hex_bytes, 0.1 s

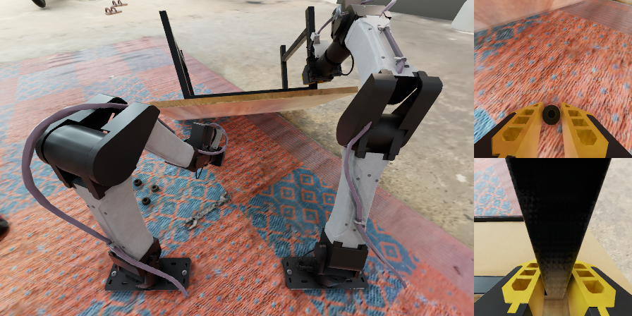R 257 296 615, -9 81 58, 99 0 14, 21. L -76 525 486, 24 66 71, 95 0 -32, 23. Camera 546, 0 75 66, 100 0 0

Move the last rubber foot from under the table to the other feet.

800800800800800800FFF8088017D4800810800FFF
